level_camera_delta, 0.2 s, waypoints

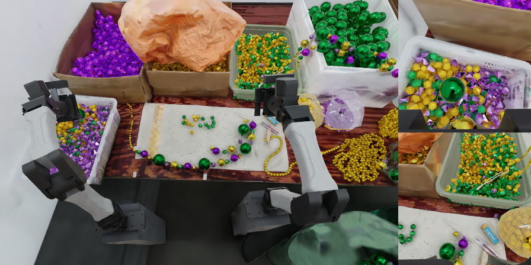R 246 725 481, -5 66 75, 100 -1 7, 73. L -526 782 479, -8 81 58, 99 -1 15, 31. Camera 958, -2 89 46, 100 2 0

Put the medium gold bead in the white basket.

R500500500500500500500 L460530480500508500469
